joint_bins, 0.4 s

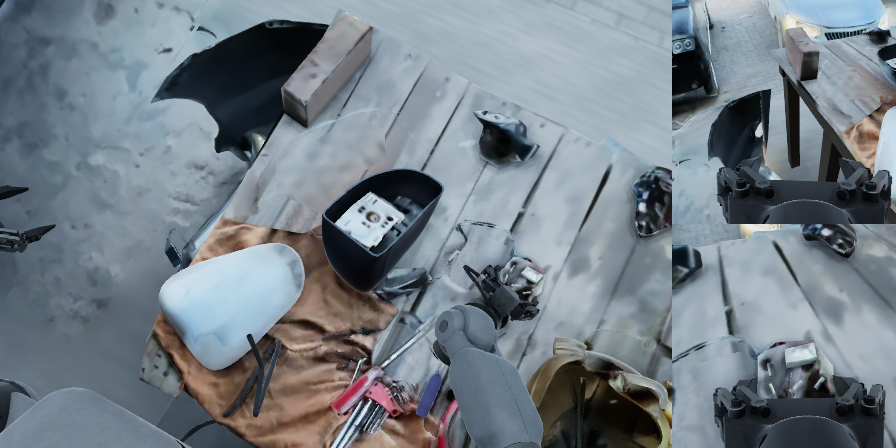R joints 26 37 -93 87 124 5 42, 656 -372 7, 67 -21 -71, -31 -95 -1, 86. L joints 135 -48 -113 -123 -51 35 48, 298 453 245, 74 -29 -61, -38 -92 -2, 89. Camera 157 -214 1370, 30 16 -94, 47 -88 0

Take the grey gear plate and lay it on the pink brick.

131 126 128 133 128 126 131 130 133 133 132 125 124 112 119 110
